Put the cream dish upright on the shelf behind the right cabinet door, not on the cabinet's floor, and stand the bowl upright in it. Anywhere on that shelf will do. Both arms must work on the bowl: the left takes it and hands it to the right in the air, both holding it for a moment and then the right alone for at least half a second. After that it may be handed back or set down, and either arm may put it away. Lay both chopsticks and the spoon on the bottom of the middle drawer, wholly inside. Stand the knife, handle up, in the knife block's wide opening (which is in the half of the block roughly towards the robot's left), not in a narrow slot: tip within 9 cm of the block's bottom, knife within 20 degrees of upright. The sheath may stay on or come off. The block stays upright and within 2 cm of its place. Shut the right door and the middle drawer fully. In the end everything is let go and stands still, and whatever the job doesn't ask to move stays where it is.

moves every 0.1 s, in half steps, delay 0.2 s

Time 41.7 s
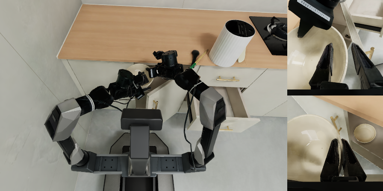C558 R510652388439551561578525558009 L512653363571543555545532417033

hold
hold
L499500502500500500466
L499500502500500500466
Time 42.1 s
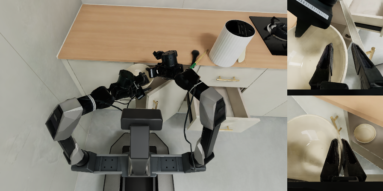C558 R510652388439551561578525558009 L513655363571544555545532416033

L499500502500500500481
L499498502500500500489
L499498502500500500489
L499498502500500500489
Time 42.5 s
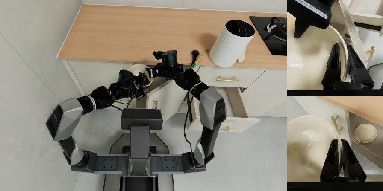C558 R509652388438551560577525558009 L513655363572544554544532416012

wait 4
R500500500500500500526
R500500500500500500526
R501504498499498497519
R500514496 L500484500505500496490
R499514497 L501482498505500496490
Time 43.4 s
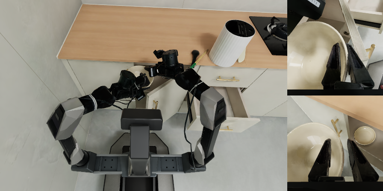C558 R509650389438548562578525558032 L513658363570547553543531415012

R501510498 L501488498
R501508498 L500494500
R505496496
R511486493
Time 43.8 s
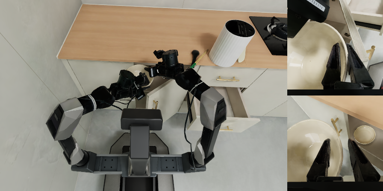C558 R510650388439549561578525558033 L513656363571545554544532416012

R518468489
R521458487
R522444485502500505500
R522440485502500505500
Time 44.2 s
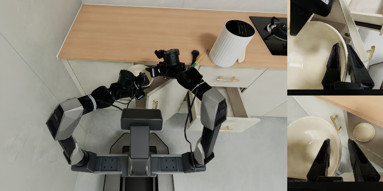C558 R512649387439552560578525557033 L513656363571545554544532416012

R520448489
R515452490500502504500
R507474495
R501494503
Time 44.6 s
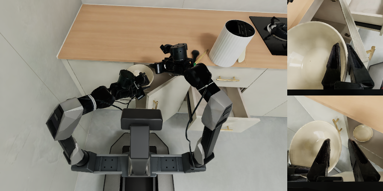C558 R516638384438550560577526558033 L513656363571545554544532416012

R498504503
R499506502
hold
hold
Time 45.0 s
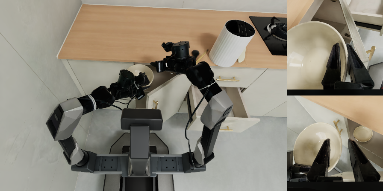C558 R516636383438550561577527557033 L513656363571545554544532416012

hold
L498526512496508500490
L493550528491516500490
L491590548487524502490
L494614559484526505490
L511624570486524504490
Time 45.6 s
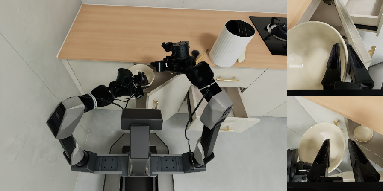C558 R516636383438550561577527557033 L513659365577544546536530412012

L525622574491522504490
L538612579496516502490
L546602581500508500490
L547590584501498498490
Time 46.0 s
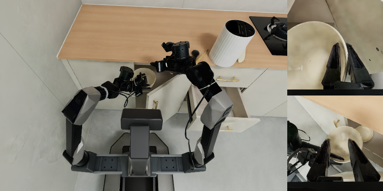C558 R516636383438550560577527557033 L516680378583547530519525405012

L546586586500494500490
L538584591500484500490
L531582598501476498490
L518582602499468497490
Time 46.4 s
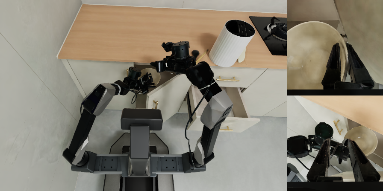C558 R516636383438550560577527557033 L526697394583547532521527406012

L507582605499462497490
L486580605501456498490
L474576603502452497490
L464574588503456495490
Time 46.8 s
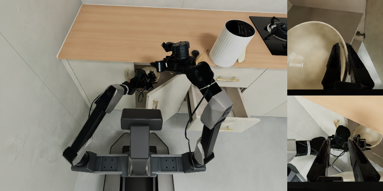C558 R516636383438550560577528557033 L528714417571545554547527416012

L460572574503460495490
L468568548502472497490
L479560529501484498490
L490546513498492499490
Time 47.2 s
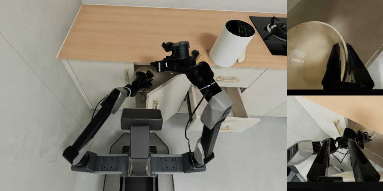C558 R516636383438550561577528557033 L522726431555542572568527432012

L497536505
L498524503
L499518502
L497510501
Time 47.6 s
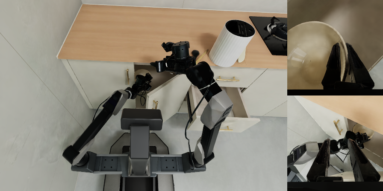C558 R516636383438550561577528557033 L520735433551542575571527435012

L498510499
L497512498
L497510498
L497510498497500501519
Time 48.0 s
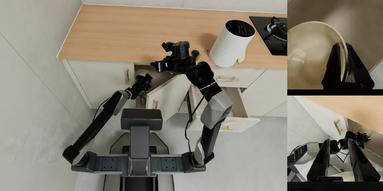C558 R516636383438550560577528557033 L520735434552541575572528436012

L497510498497500501519
L498514496497500501514
L494526494495500502500
L494524494494500503500
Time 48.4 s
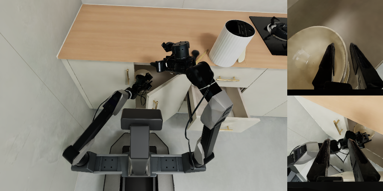C558 R516636383438550560577528557033 L521733434552539576572528436028

L495520497
L498510499
hold
hold
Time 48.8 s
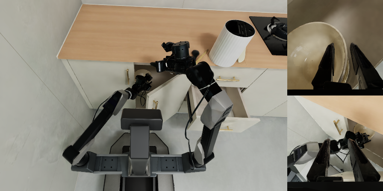C558 R516636383438550560577528557033 L520735434551541575572528436029

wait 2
R517514487502500497495 L498492496
R532528472501502494495 L496484491
R558544450503506490488 L492472482
R571544437510506490491 L493460475503500502500
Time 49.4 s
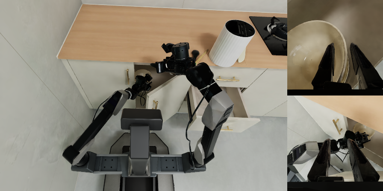C558 R518639383438551560578527557031 L520735433551542575572527436029

R580558428514506492485 L497446452504500509500
R583566427518508492488 L500440431505500515500
R574586439520508493489 L498428402503500515500
R564596449522508494495 L488422387501500514500
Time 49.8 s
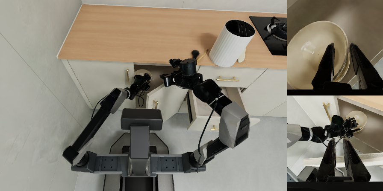C558 R530651373444551566582518555014 L517728428548543577572531438029

R547608469518508492494 L462422389496498507500
R534618485517508491500 L442424396492496498500
R520604497512506491500 L436438415492496493515
R512594502505504491500 L438448430492496493515
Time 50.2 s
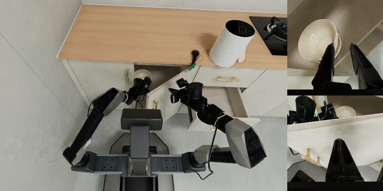C558 R541672366451541577585505552000 L511712406544547576571534438029

R504556505 L448462445495496493528
R503528502 L454470455495496493521
R501506503 L445466451494494490521
L434458442496494486511
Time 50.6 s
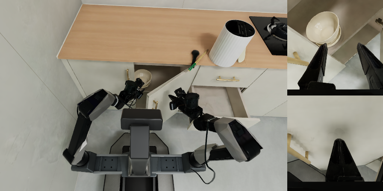C558 R542684366453541578586502550000 L502704396544547576574528439057

L418442426497492480507
L405436416498490476500
L399434410499490474500
L397436409501488473500
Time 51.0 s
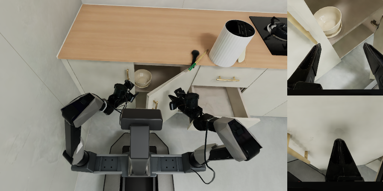C558 R542684366454541578586501550000 L488696384546545577580517442073

L413448423502490476500
L427458433505492480500
L459480463502496488500
L484494484
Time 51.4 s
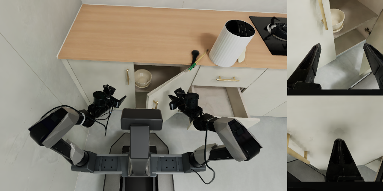C558 R542684366454541579586501550000 L469683368547535581586501449074

hold
hold
hold
R491500511
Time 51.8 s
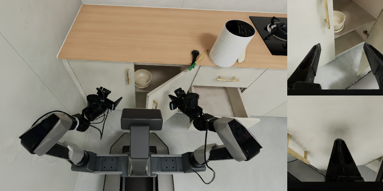C558 R542684366454541579586501550000 L467682366548534581586499449074

R483500522
R469502542502502501500
R459500555503504502500
R450506568503508502500
R500500500500500500500
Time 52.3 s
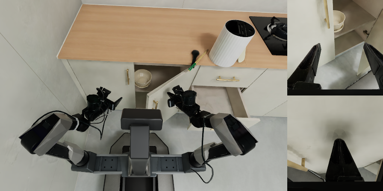C558 R539683372455539580587500549000 L467682366548534581586499449074

R500500500500500500500
R516490493502506501500
R498482508505504503500
hold
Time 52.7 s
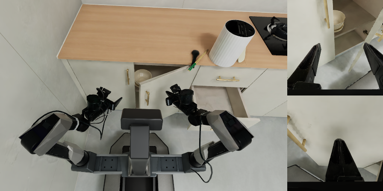C558 R539682375458538582589499546000 L467682366548534581586499449074

hold
hold
hold
hold
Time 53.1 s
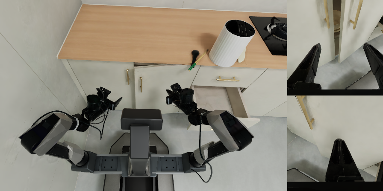C558 R540682375459538583589499545000 L467682366548534581586499449074

hold
hold
hold
hold
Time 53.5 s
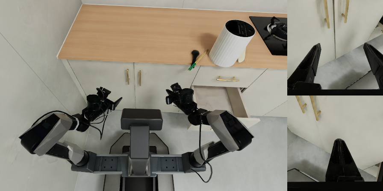C558 R539682375459538583589499545000 L467682366548534581586499449074

hold
hold
hold
hold
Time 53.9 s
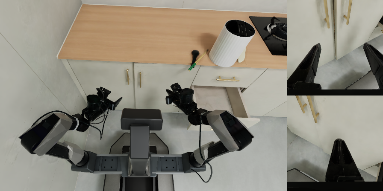C558 R539682375459538583589499545000 L467682366548534581586499449074

hold
hold
hold
hold
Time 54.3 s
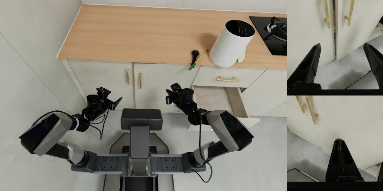C558 R539682375459538583589499545000 L467682366548534581586499449074

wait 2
R489502524502502501500
R479504545503506502500
R467510571505510503500
R457518584505512503500
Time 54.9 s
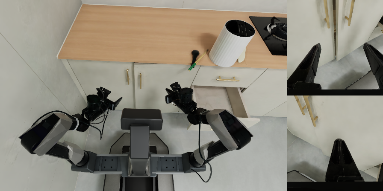C558 R538681377459536584590499544000 L467682366548534581586499449074

R452522592505512503500
R451526594503512502500
R458522586503510502500
R464520576502508501500
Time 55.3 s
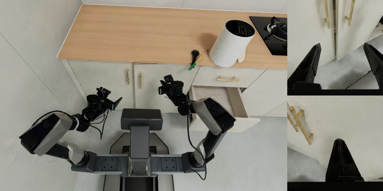C558 R531681393466530589593500536000 L467682366548534581586499449074

R478516559502506501500
R486512545
R496512535500504500500
R501508531
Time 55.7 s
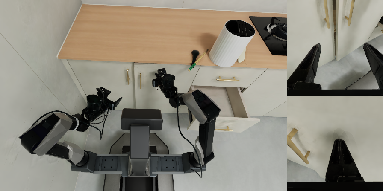C558 R524683407469526591595501531000 L467682366548534581586499449074

R504508530500504500500
R507508529501506498500
R505506524
R505508519
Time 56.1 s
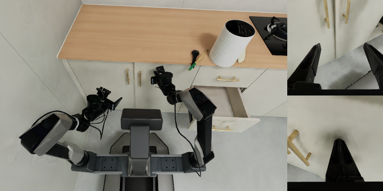C558 R523683411471525592595502530000 L467682366548534581586499449074

R506506513
R508506509
R508506509
R509506508
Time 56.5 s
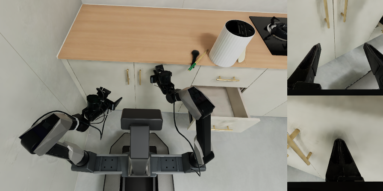C558 R523683413471525592596501529000 L467682366548534581586499449074

R509506508
R509506508
R509506508
R508506509
R515502495500504500514
R519496479500504500506
R525488468498506499510
R522478464497506501506
R525466468494512503524
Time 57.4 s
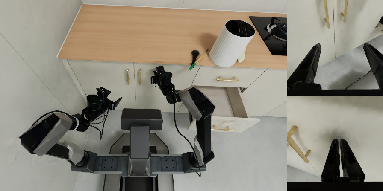C558 R524684411473526593596501528007 L467682366548534581586499449074

R525464473491516504519
R533448470489524503519
R541432468488530505510
R551412458488536505506
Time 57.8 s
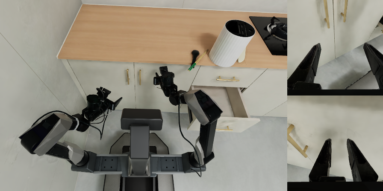C558 R530680406483533593599504517032 L467682366548534581586499449074

R559402453488540505500
R561400449492540502500
R563402450495540502500
R564414451496540500500
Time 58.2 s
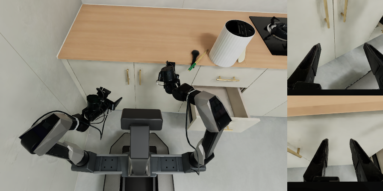C558 R541667398508543590599506488039 L467682366548534581586499449074

R565420454498542496500
R560432463498540495500
R553444472501538494500
R540470486499534493500
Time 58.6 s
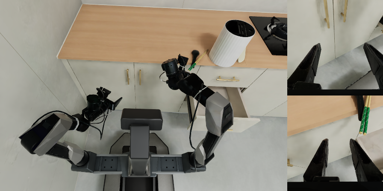C558 R557648387538545581589505455039 L467682366548534581586499449074

R527486497498526492500
R509500505497514494500
R500506509498504496500
R500506504
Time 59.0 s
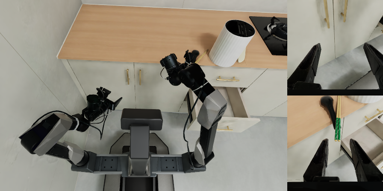C558 R563643384554543573580503440039 L467682366548534581586499449074

R502504501
hold
hold
hold
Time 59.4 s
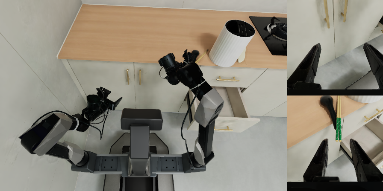C558 R563644385555543572579502439039 L467682366548534581586499449074

hold
hold
hold
hold
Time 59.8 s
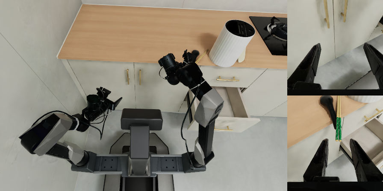C558 R563644385555543572579501439039 L467682366548534581586499449074

R508510509495500504500
R517520519492502507500
R529532530485504510493
R532540537481504512493
R532542537482504511492
R530540533485502510495
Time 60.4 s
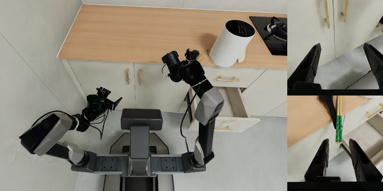C558 R566648388552551569579502439035 L467682366548534581586499449074

R522534526489502507500
R519528520492502507500
R510524515493500505500
R511520513495502504500
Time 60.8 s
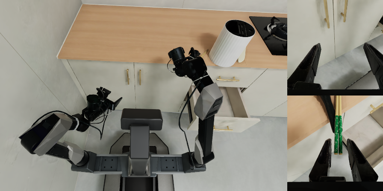C558 R571655394549560563578502438029 L467682366548534581586499449074

R506512506
R503508502
R502504501
R502504501
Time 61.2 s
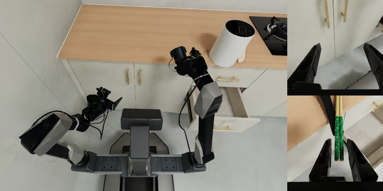C558 R572657395548563561578502437029 L467682366548534581586499449074

R502502501498500499471
R502502501498500499471
R499502502498500499484
R500502500500500500489
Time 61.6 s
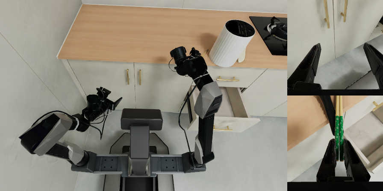C558 R572657396548563561578502437014 L467682366548534581586499449074

R500502500500500500489
R500500500500500500489
hold
hold
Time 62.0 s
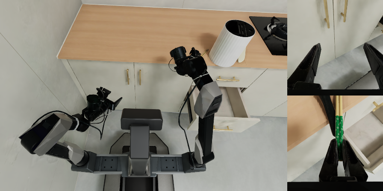C558 R572657396548563561578502437012 L467682366548534581586499449074

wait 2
R498490496504500498490
R495478493506500494490
R497462480508492491490
R497454473509484489490
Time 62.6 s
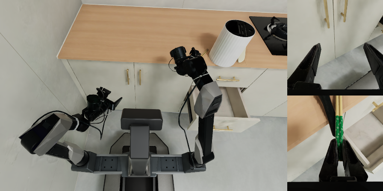C558 R573657395550562561577500436012 L467682366548534581586499449074

R514452443502472488490
R529452420495462488490
R541462388495460493490
R548470371499460497490
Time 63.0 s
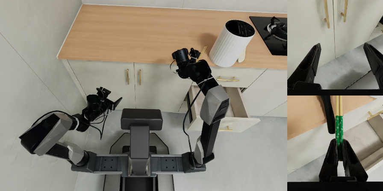C558 R573653390545559567586491450012 L467682366548534581586499449074

R544492357502472508490
R540506353508484518490
R538538368503496523490
R546560383500508525490
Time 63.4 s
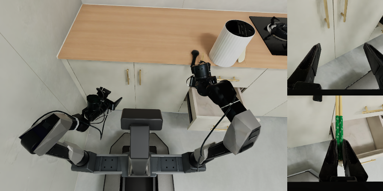C558 R579652367527562573596489475012 L467682366548534581586499449074

R556586426490522522490
R564604456481532517490
R575612497475536511490
R582616521472536509490
